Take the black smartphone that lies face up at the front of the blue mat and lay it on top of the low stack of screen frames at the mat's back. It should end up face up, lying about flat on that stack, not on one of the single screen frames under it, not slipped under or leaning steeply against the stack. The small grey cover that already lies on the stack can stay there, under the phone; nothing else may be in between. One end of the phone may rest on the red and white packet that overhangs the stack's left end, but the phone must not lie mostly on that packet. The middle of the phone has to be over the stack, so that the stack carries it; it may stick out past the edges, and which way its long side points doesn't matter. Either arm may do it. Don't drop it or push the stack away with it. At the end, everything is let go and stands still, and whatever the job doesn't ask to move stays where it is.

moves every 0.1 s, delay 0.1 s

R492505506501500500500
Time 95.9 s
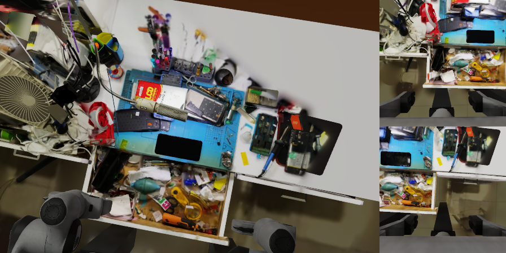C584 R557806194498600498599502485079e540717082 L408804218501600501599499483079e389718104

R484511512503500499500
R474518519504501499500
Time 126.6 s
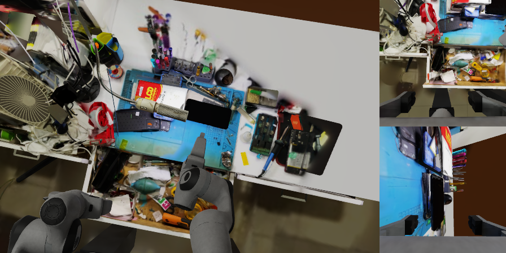C584 R510845273524544586513410542077e520733164 L408804218501600501599499483078e389718104

R500499494
R500498496
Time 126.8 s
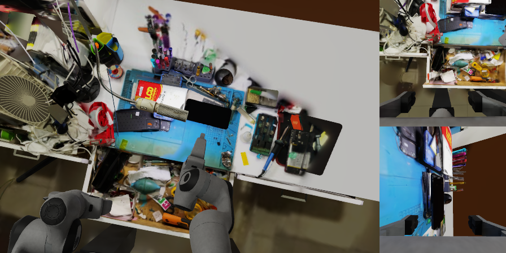C584 R510846272525543587512410541077e520733164 L408804218501600501599499483078e389718104

R500498498
R501497499
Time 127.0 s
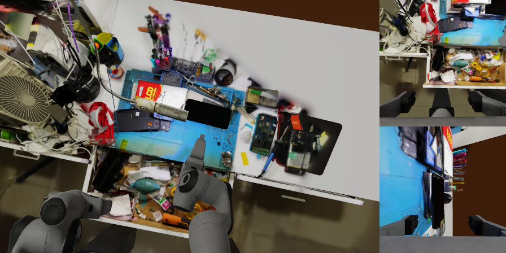C584 R509846272526542587511409541077e520733164 L408804218501600501599499483078e389718104

R501498500
hold
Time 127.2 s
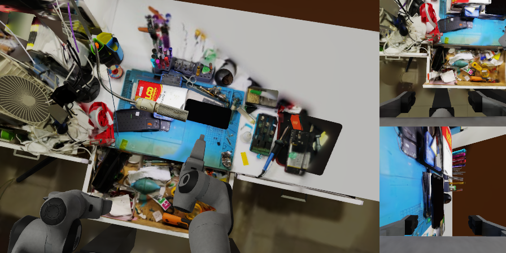C584 R509845271526542587511409541077e520732163 L408804218501600501599499483078e389718104

hold
R501502501
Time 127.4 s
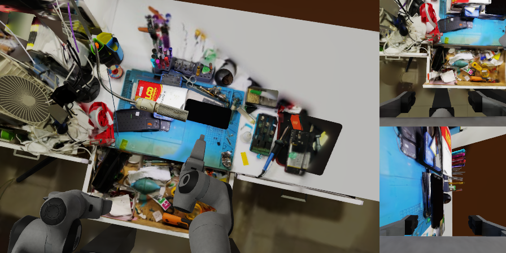C584 R509845271526542587512409540077e520732163 L408804218501600501599499483078e389718104

R501502501
R501502501
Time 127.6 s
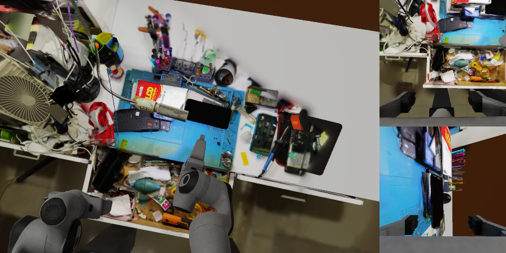C584 R510845271526542587512409540077e520732163 L408804218501600501599499483078e389718104

hold
hold
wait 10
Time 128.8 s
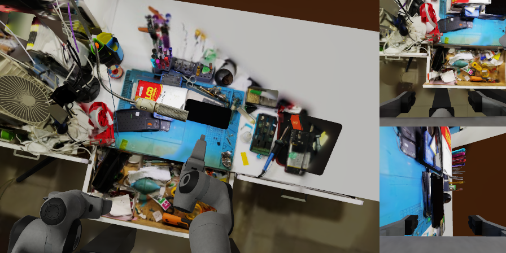C584 R510845271526542587512409540077e520732163 L408804218501600501599499483078e389718104

hold
R499499502
